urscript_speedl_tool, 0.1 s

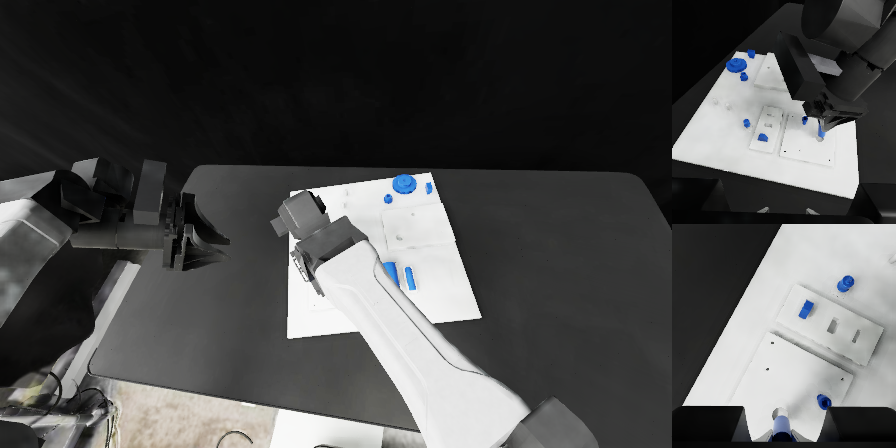R -70 530 207, -21 91 36, 86 0 51, 13. L -252 421 237, 81 56 19, 25 -2 -97, 31. Camera 598, -10 83 55, 99 12 0

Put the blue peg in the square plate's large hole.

speedl(in_tool([-0.021, -0.003, 0.027, 0.05, -0.11, 0.03]), a=5) # right
rq_move(255) # right
speedl(in_tool([0.000, 0.000, 0.000, 0.00, 0.00, 0.00]), a=5) # left
rq_move(145) # left
